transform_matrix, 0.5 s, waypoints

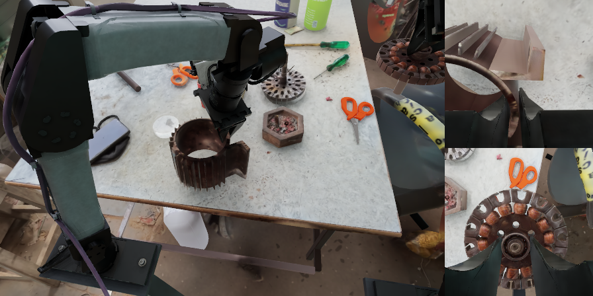R 369 -238 276, 61 12 -78, 19 -98 0, 30. L 270 102 108, 20 29 -94, 63 -77 -11, 9. Camera -86 6 564, 57 16 -81, 17 -98 -8
right matrix: 0.771 0.187 0.609 0.369 0.146 -0.982 0.118 -0.238 0.620 -0.002 -0.785 0.276; gripper: 0.030
left matrix: 0.753 0.629 0.196 0.270 0.568 -0.770 0.291 0.102 0.334 -0.107 -0.936 0.108; gripper: 0.009

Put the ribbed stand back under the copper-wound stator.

right matrix: 0.771 0.187 0.609 0.369 0.146 -0.982 0.118 -0.238 0.620 -0.002 -0.784 0.276; gripper: 0.000
left matrix: 0.361 0.922 0.138 0.310 0.851 -0.386 0.355 0.173 0.381 -0.011 -0.925 0.118; gripper: 0.000
